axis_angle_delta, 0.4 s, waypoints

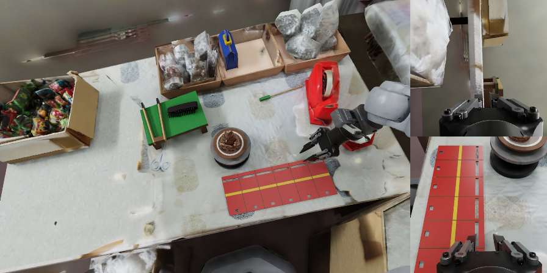R 365 -336 45, 7 50 -87, 99 -11 1, 30. L 168 234 3, 100 -6 0, 0 0 100, 12. Camera 137 -56 851, 45 0 -89, -27 -95 -14

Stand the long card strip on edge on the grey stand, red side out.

right position: -0.2 1.9 -3.5; rotation: -0.03 0.72 0.69 0.7; gripper: 1.8
left position: 0.0 0.0 0.0; rotation: -0.75 0.59 -0.31 0.1; gripper: 1.1
